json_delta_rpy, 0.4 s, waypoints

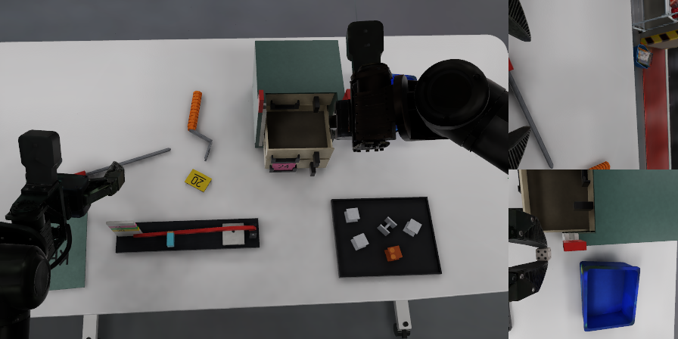R 545 -196 127, 33 -13 -93, -3 -99 13, 17. L 531 282 46, 75 -6 -66, -7 -100 0, 96. Camera 174 11 858, 38 -4 -92, -2 -100 4

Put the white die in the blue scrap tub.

{"right": {"position": {"x": 94.4, "y": -108.6, "z": -42.7}, "rotation": {"roll": 6.6, "pitch": -17.6, "yaw": -2.7}, "grip": 0.00}}
